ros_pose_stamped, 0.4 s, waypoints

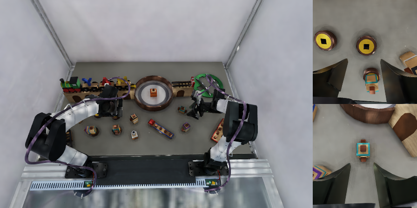R 322 -246 48, 37 78 -50, 91 -43 0, 51. L 293 201 64, 47 2 -89, 0 -100 -2, 71. Camera -184 -23 902, 54 -2 -84, -2 -100 2
right_pose: {position: {x: 0.3220, y: -0.2458, z: 0.0479}, orientation: {x: -0.731, y: -0.465, z: -0.423, w: 0.266}}
right_gripper: {position: 0.0506}
left_pose: {position: {x: 0.2928, y: 0.2008, z: 0.0642}, orientation: {x: -0.971, y: 0.004, z: -0.239, w: 0.009}}
left_gripper: {position: 0.0711}

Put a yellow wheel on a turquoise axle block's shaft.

right_pose: {position: {x: 0.3219, y: -0.2456, z: 0.0481}, orientation: {x: -0.731, y: -0.466, z: -0.425, w: 0.260}}
right_gripper: {position: 0.0515}
left_pose: {position: {x: 0.2929, y: 0.1966, z: 0.0631}, orientation: {x: -0.968, y: 0.013, z: -0.251, w: -0.007}}
left_gripper: {position: 0.0714}
